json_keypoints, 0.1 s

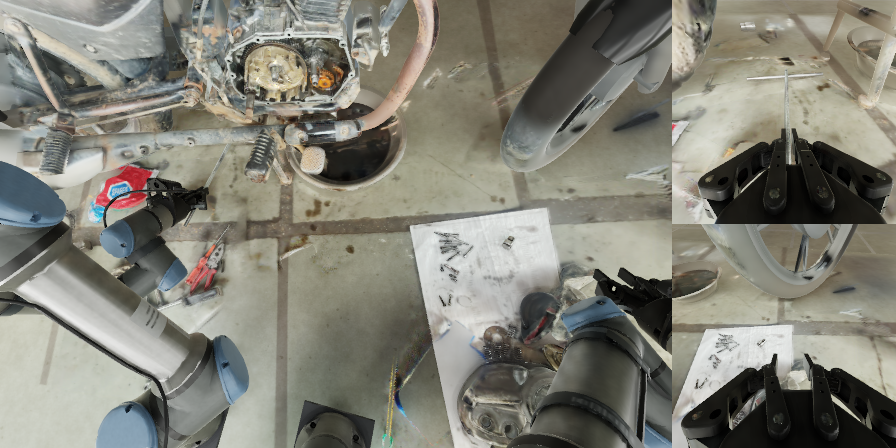R 479 -650 208, 65 18 -74, 27 -96 0, 41. L 538 368 60, 71 -4 -71, -3 -100 3, 10. Camera 279 -199 918, 26 16 -95, 23 -97 -10
{"right": {"points": [401.2, -671.6, 296.4, 471.0, -620.1, 208.0, 487.7, -679.2, 208.1]}, "left": {"points": [452.8, 372.9, 144.7, 537.2, 353.0, 60.4, 538.0, 383.0, 59.5]}}

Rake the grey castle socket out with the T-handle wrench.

{"right": {"points": [401.3, -671.9, 296.6, 471.1, -620.2, 208.2, 487.8, -679.6, 208.2]}, "left": {"points": [519.0, 360.8, 121.9, 611.0, 352.2, 44.6, 610.4, 372.3, 44.3]}}
